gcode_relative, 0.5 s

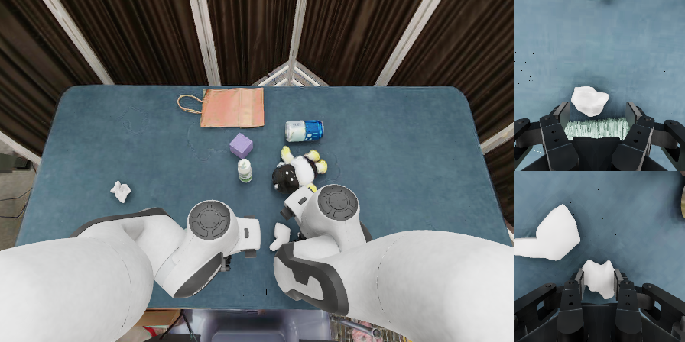R 373 -152 23, -1 0 -100, 67 -74 -1, 32. L 334 67 31, 0 1 -100, -100 -9 0, 65. Camera 225 -20 849, 38 2 -93, 4 -100 0

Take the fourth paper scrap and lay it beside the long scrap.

T1 G91 G1 X0.1 Y0.2 Z0.3 A0.0 B0.0 C0.0 S0.4
T2 G91 G1 X0.4 Y0.1 Z0.1
